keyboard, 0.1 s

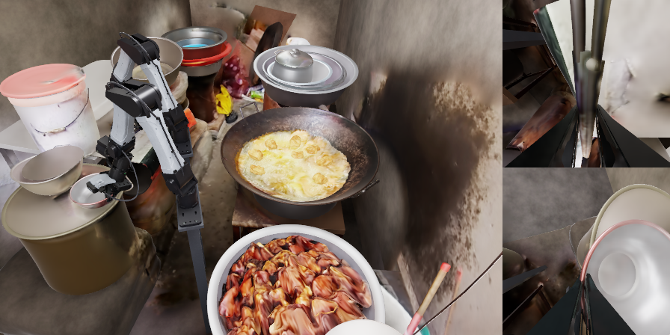R -526 857 873, -43 86 -29, -82 -22 54, 5. L -538 844 1346, 12 99 10, -92 7 39, 26. Camera 948, 0 63 78, 100 0 0

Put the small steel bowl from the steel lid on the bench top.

R> d7 r1 w9 e1 x5 L> d4 r10 w9 i1 e2 j1 x26
